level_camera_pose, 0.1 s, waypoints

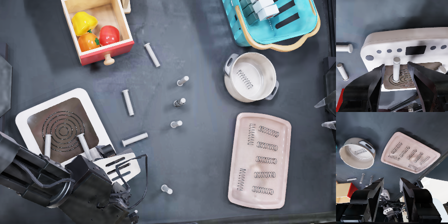R 440 540 60, -44 88 -15, 32 0 -95, 32. L -13 668 -19, -13 94 33, -92 1 -40, 34. Camera 715, 22 97 10, 98 -22 0
R610635265456588485532500405032 L497667245487594533408501460034

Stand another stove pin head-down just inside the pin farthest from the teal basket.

L496668246486593533408501460000
